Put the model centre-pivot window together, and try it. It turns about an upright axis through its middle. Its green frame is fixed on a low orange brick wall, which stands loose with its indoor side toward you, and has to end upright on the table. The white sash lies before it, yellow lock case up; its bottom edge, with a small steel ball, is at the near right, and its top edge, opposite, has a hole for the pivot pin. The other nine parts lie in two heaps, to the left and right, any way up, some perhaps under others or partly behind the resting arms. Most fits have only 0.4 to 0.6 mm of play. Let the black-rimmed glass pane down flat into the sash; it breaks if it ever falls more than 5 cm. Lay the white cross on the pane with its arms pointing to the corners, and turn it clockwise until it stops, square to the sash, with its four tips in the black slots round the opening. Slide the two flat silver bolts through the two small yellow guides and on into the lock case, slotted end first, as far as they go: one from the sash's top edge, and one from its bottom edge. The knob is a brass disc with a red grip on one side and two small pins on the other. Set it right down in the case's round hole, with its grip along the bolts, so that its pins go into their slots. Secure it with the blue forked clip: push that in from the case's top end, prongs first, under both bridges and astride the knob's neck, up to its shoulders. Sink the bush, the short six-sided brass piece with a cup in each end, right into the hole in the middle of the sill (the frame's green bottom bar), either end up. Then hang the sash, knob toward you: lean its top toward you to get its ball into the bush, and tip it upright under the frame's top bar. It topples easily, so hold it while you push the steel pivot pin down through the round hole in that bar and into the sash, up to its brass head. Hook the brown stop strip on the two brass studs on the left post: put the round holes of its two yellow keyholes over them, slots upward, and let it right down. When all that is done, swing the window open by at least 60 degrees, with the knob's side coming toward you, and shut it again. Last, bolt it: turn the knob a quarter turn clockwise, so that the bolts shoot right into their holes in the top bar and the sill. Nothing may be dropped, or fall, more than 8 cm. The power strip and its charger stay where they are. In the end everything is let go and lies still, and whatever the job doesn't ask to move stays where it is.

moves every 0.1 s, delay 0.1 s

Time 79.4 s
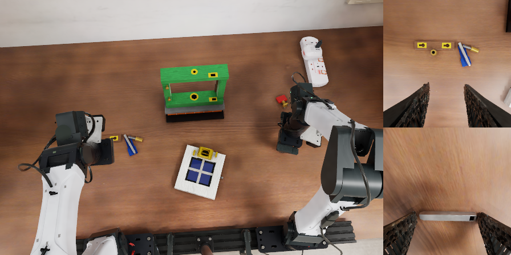C569 R578727327500600501478501403084 L435694308498594535600500507048

R500500499500500500484
R500500498499500500484
R500501498499500500484
R500500499499500500492
R500500499499500500492
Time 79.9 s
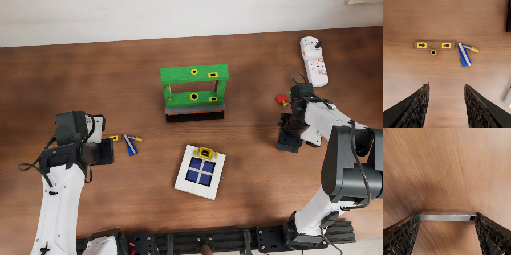C569 R578727327500600501478501403076 L435694308498594535600500507048

R500500499500500500492
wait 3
R500480504502496499490
R501460510504491499490
R501459513506484499490
R502462526512477499490
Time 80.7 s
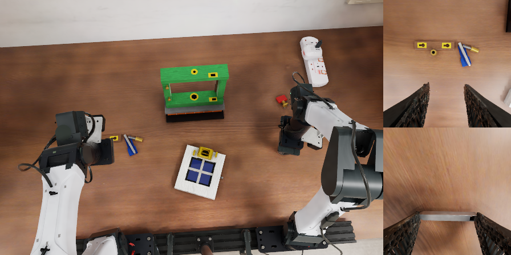C569 R577724324499600496481496402076 L435694308498594535600500507048

R500473522510473499490
R498481516507470499490
R498487516506469499490
R498490517506468499490
R498492515505468499490
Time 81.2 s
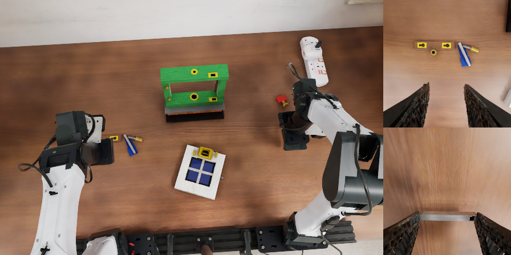C569 R578720326499600499510499401076 L435694308498594535600500507048

R498493511504468499490
R499494510503469499490
R499496508503469499490
R499497506502469499490
R499499504502468499490
